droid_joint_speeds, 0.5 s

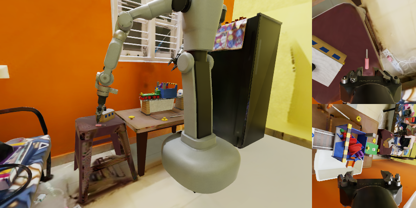R joints 26 41 -99 91 -46 35 9, 454 -104 440, 2 69 -72, -16 72 68, 79. L joints 30 -30 107 -46 -3 -6 -3, 176 710 92, 9 22 -97, -92 39 1, 29. Camera -814 885 450, 81 -53 -25, -54 -84 1

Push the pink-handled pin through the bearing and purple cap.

[0.00, 0.00, 0.00, 0.00, 0.00, 0.00, 0.00, 0.22, 0.08, -0.07, -0.02, 0.12, -0.05, -0.05, -0.01, 0.71]
